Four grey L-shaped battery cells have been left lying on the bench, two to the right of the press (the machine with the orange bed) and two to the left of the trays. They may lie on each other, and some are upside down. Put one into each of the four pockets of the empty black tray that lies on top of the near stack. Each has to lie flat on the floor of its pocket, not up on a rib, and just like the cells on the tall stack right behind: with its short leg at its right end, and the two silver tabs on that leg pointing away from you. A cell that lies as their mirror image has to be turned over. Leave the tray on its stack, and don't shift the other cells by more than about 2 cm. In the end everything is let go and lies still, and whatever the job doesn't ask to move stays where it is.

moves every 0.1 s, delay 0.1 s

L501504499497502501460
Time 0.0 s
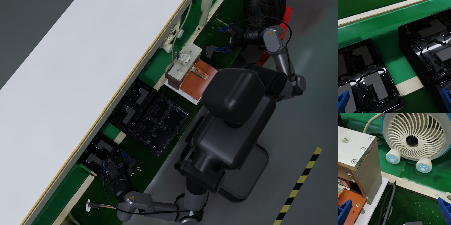C581 R563772396421558521522495597101e641746322 L426774239455555570584501554101e517752179

L502509497494505502460
L505520493487510503463
L507529490481515504481e489481485
L510540487473522504493e481473482
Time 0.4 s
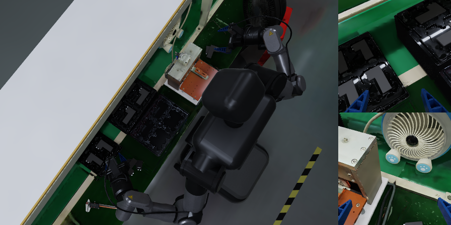C581 R563772396421558521522495597101e641746322 L427779238460563566590512543054e515749178

L512550483468526504500
L514557480465531502500
L515561480463534500500
L514556482467532497500e456475504
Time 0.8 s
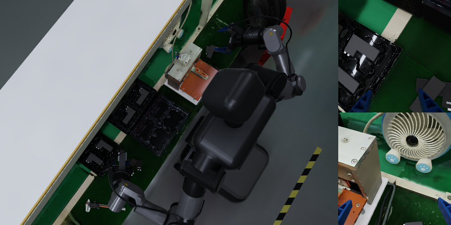C581 R563772396421558521522495597101e641746322 L432801230479588542596526493051e504740174

L514552484471530494500e455480511
L509542484476524495500
L508533489482518494500
L504520494488512496500
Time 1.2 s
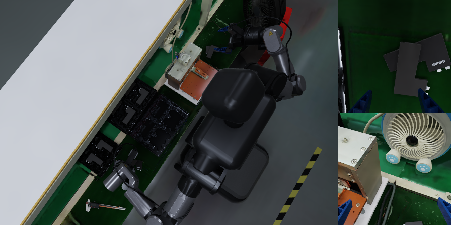C581 R563772396421558521522495597101e641746322 L437821222496600509586508450051e489735178

L503513499493507497500e484493509
L501506500497503499500e489491503
L499501498
hold
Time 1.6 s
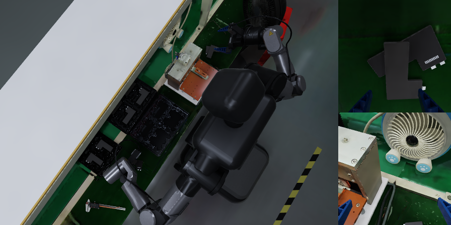C581 R563772396421558521522495597101e641746322 L438826221500600500581500442051e484734182

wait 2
L500505500502501500500
L501509500503501500500
L504517499504500499500
L504522501506501499500e503505501
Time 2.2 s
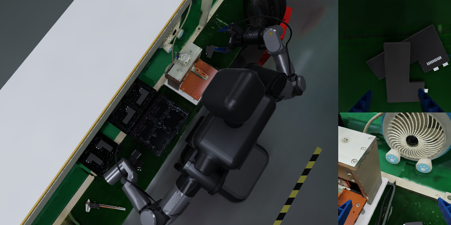C581 R563772396421558521522495597101e641746322 L438828221500600502580502441051e485735182

L504519500504500499500e501504502
L503513498
L501508501
L501505501
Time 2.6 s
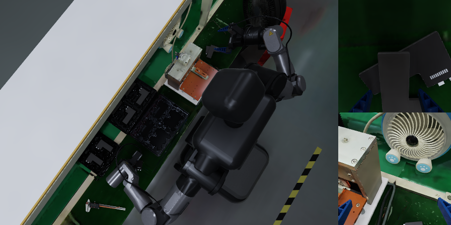C581 R563772396421558521522495597101e641746322 L439835221501600507580504441051e486736182

L500502501500500500469
L500501501500500499469
L500500501500500499482
L500500501500500500490
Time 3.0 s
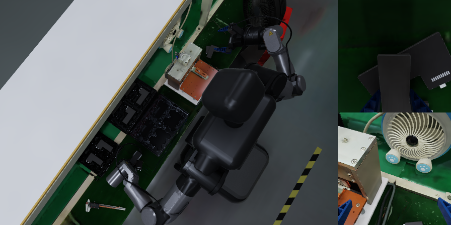C581 R563772396421558521522495597101e641746322 L439836221501600507580503441031e486737182

L501501501500500500490
L501501501500500500490
hold
hold
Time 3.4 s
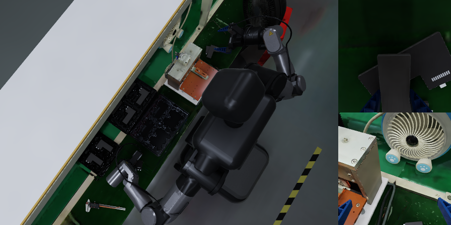C581 R563772396421558521522495597101e641746322 L439836221501600506580503441031e486737182

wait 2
R501504501501498498460 L501492501501501500490
R501507503502496496460 L501484501
R502515506504491492463 L503476504500514501490
R502522508507486488482e508484526 L507472510501528502490
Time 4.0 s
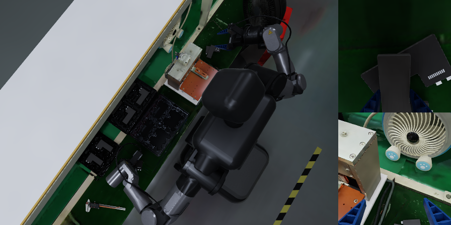C581 R563774397423561519517491598062e641744325 L440832222501600507577504437031e485735181

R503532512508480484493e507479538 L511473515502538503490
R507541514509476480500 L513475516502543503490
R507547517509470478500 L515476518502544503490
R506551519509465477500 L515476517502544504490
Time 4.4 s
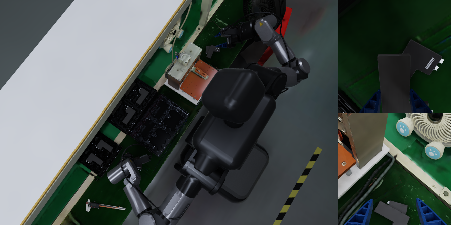C581 R566789402437577505481478596050e641738341 L445821229502600510530509405031e484726177

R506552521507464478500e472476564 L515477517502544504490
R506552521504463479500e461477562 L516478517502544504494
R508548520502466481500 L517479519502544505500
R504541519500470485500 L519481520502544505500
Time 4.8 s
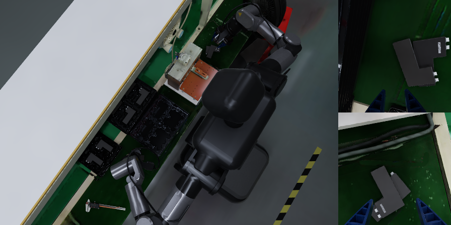C581 R570811410467593487429484568050e628731364 L452812237503599511464512408021e482718176

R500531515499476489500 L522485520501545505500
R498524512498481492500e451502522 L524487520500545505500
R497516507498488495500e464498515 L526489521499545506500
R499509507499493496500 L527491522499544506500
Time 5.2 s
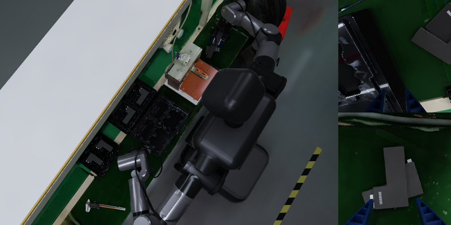C581 R572824415488596477409498541050e609733375 L462806246503599510413508451021e479716178

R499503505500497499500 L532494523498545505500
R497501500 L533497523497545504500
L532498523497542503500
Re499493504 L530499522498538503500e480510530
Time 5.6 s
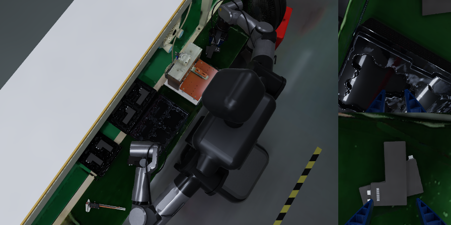C581 R571826416491597476407500537050e604733377 L475804254502600505401501515021e474721185

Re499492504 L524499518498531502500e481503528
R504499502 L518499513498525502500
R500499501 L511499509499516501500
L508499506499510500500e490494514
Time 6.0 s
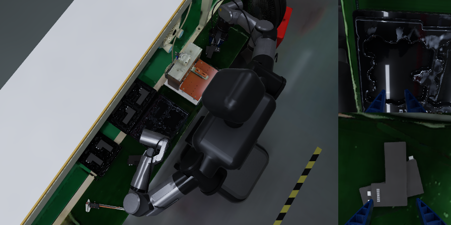C581 R571826416490597476407500537050e604731378 L484804261500600501416500554021e468725195

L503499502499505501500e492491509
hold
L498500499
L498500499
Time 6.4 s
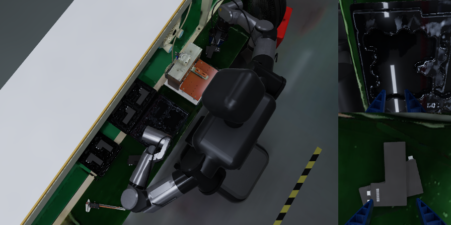C581 R571826416490597476407500537050e604731378 L486804262500600501420500560021e466724198

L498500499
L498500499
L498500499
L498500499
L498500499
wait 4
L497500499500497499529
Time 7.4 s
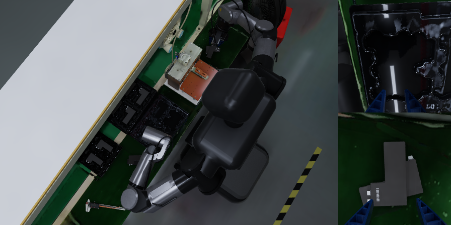C581 R571826416490597476407500537050e604731378 L486804262500600501420500560021e466723198

L495500497500494499529
L489501493500486499517
L485502491499479499500e498479492
L477502486499471498500e499474490
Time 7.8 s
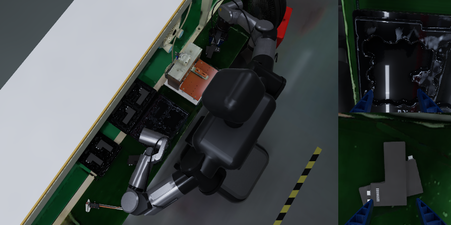C581 R571826416490597476407500537050e604731378 L483804260501600500412501547049e467721195

L471502483498466498500
L467504479497459498500
L466504480498456498500
L464504478497455498500
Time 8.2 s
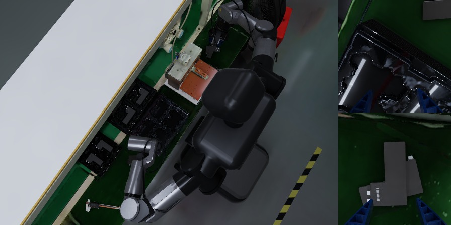C581 R571826416490597476407500537050e604731378 L470805253504600499400504494049e468713191

L464504478496455498500
L463504479496455498500
L463504479496456498500
L467513480494456499500
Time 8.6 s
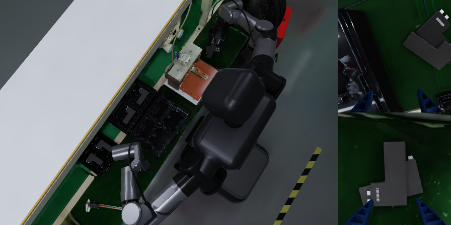C581 R571826416490597476407500537050e604731378 L455807244508600497426504433049e469711188

L471522481492455500500
L480535486491459500500
L484543488490463501500
L493535494492475501500
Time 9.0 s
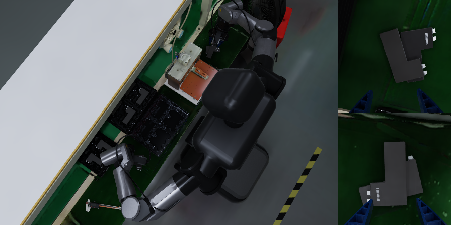C581 R571826416490597476407500537050e604731378 L443818236511599491482493402049e468718192

L496523497495485501500
L498511500498493500500
L501504501e497498504
L501500502e497495502
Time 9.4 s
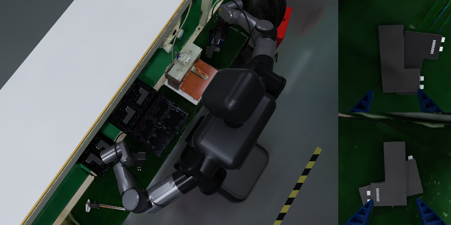C581 R571826416490597476407500537050e604731378 L441826234512598486502486401049e467725197

hold
hold
L501500502
L501500502
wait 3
L505505500501500500493
L509509499501500500493
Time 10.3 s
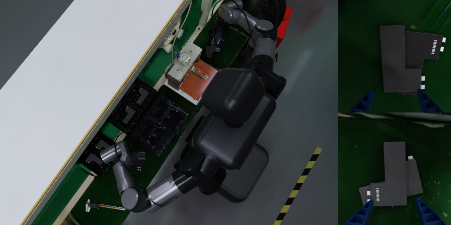C581 R571826416490597476407500537050e604731378 L441826234512598487502487401048e467725198

L515515496500500500495
L518520496
L515519497
L509516498
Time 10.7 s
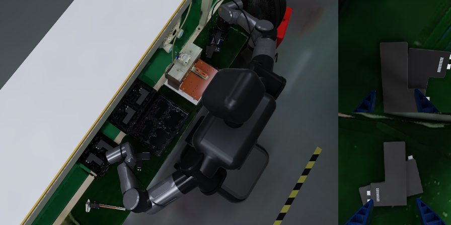C581 R571826416490597476407500537050e604731378 L446832233512599488502487401042e468727196

L503510499
L502507499
L500503499499499500478
L500502499500499499478
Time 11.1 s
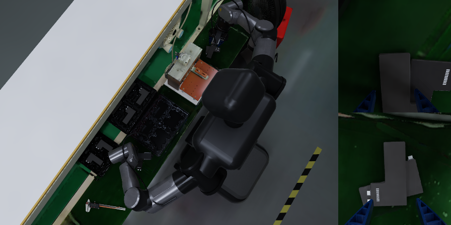C581 R571826416490597476407500537050e604731378 L448836233512598487502487401038e469729197

L500501500500500500488
L500501500500500500490
L501501500500501500490
L501501500500500500490
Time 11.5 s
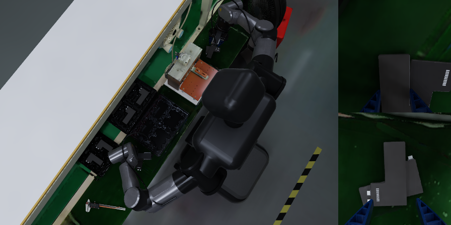C581 R571826416490597476407500537050e604731378 L448836233512598487503487401031e469729197

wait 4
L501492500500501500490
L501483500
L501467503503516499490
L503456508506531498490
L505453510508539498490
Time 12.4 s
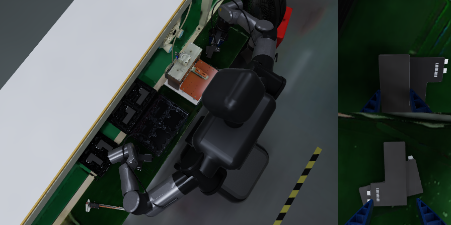C581 R571826416490597476407500537050e604731378 L450827234512599488485490402031e469723194

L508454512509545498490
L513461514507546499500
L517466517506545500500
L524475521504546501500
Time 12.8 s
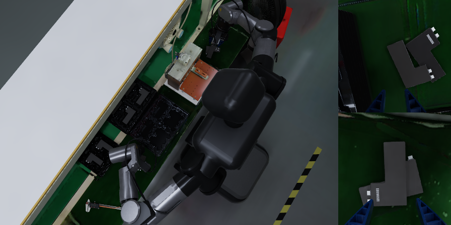C581 R571826416490597476407500537050e604731378 L455810239509599492427501431021e469711189

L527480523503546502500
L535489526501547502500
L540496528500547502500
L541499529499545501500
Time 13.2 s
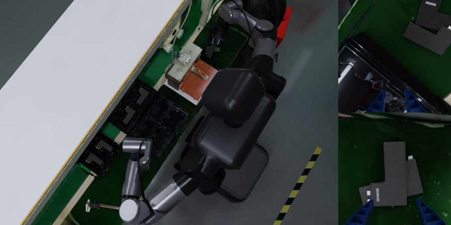C581 R571826416490597476407500537050e604731378 L468804249501600491400500494021e467711192

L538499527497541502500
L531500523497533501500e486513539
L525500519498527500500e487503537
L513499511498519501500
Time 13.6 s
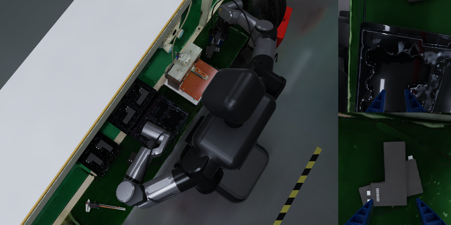C581 R571826416490597476407500537050e604731378 L482804259495599489412500547021e462719205

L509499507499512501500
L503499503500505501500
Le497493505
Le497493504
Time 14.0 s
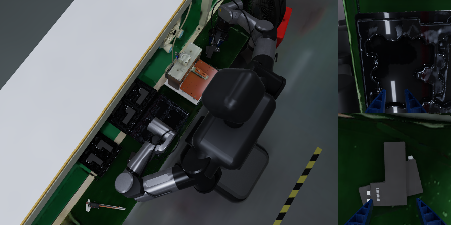C581 R571826416490597476407500537050e604731378 L486804261492599489419500559021e460720212

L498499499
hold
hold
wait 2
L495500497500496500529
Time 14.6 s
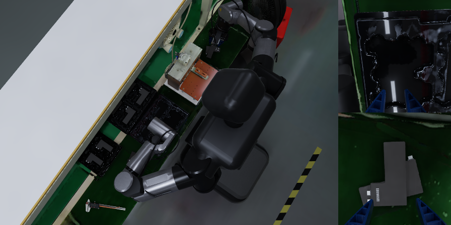C581 R571826416490597476407500537050e604731378 L486804261492599489420500559021e460718212

L491500494500493500529
L481501488501485500517
L473502483502477499500e504473475
L461503475502468499500e508467468
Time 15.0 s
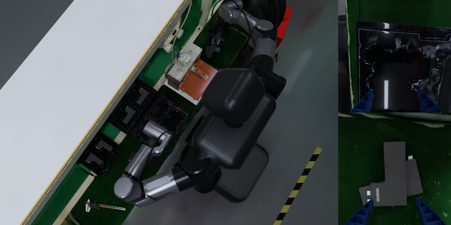C581 R571826416490597476407500537050e604731378 L481804258495599490411500546049e461714206

L451503469501462500500
L448506465500456499500
L448508465500453499500
L455515471499452502500
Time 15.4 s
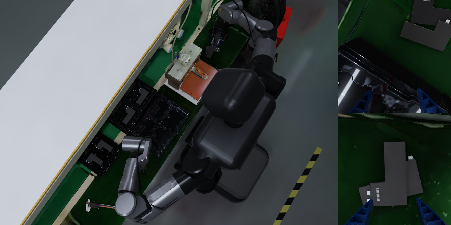C581 R571826416490597476407500537050e604731378 L462806246503600490401502489049e465704195

L463521478498453504500
L478529488499456506500
L486535495499457508500
L496534499499465506500e501531505
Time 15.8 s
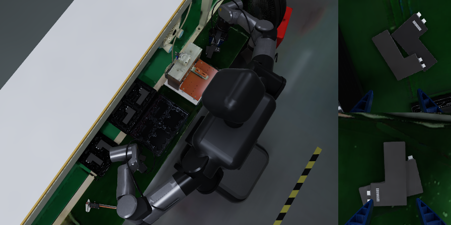C581 R571826416490597476407500537050e604731378 L448816238501600491433494426049e466707193

L498529500499472506500e503530504
L500520501500481504500
L501513501500490502500
L499506501500496502500
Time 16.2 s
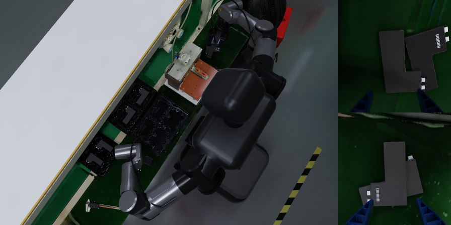C581 R571826416490597476407500537050e604731378 L447826238497599490464489407049e466717195

L500502502
hold
hold
L503505499501500500491
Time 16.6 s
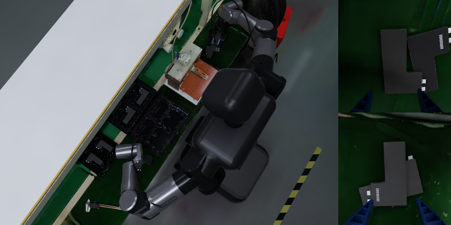C581 R571826416490597476407500537050e604731378 L447827238496599489466489406049e466718195

L506509497501500500491
L510516494500500499494
L511522493
L508519494
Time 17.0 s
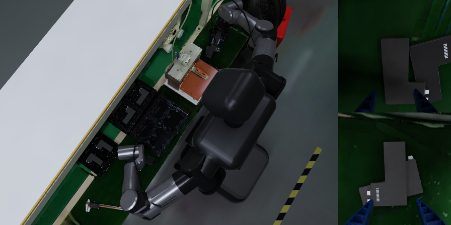C581 R571826416490597476407500537050e604731378 L449831237496599491466490406041e467720194

L504514497
L501508500
L501505499
L500503499500500500493
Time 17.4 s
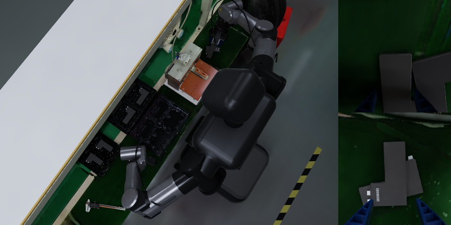C581 R571826416490597476407500537050e604731378 L450836236496599490466490406040e468723195

L500503499500500500493
L500502500500500500483
L501501500499500500486
L501501500499500500490
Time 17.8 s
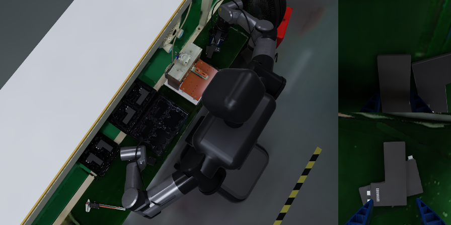C581 R571826416490597476407500537050e604731378 L450837236496599490467490406031e468723195

L501501500500500500490
L501501500500500500490
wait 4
L500498500
L500496500
L500494500
